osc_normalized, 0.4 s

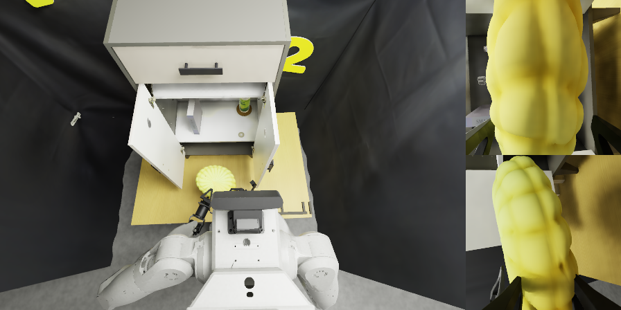R 301 38 317, 49 81 -33, -16 -28 -95, 39. L 296 157 306, 90 -43 -10, -9 5 -100, 86. Camera 60 31 1607, 33 0 -94, -2 -100 -1

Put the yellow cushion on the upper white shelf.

[-0.005, 0.001, -0.005, 0.004, 0.018, 0.009, 0.59, 0.004, -0.002, 0.001, 0.004, 0.009, -0.002, 0.33]
